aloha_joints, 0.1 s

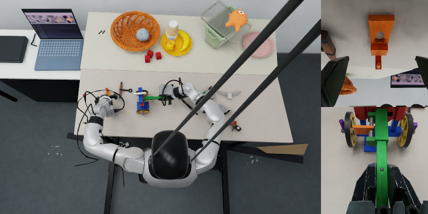R joints -85 -37 81 32 59 5 53, 326 40 80, -4 76 -65, 100 7 2, 11. L joints -54 82 -55 16 74 -34 -22, 350 326 34, 61 17 -77, -27 96 0, 80. Camera -37 39 1046, 31 0 -95, 1 -100 1
[-0.947, 1.424, -0.953, 0.272, 1.293, -0.587, -0.385, 0.98, -1.489, -0.639, 1.411, 0.560, 1.026, 0.085, 0.929, 0.13]

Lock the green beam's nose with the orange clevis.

[-0.947, 1.424, -0.953, 0.273, 1.293, -0.587, -0.383, 1.00, -1.489, -0.639, 1.411, 0.560, 1.026, 0.085, 0.929, 0.00]
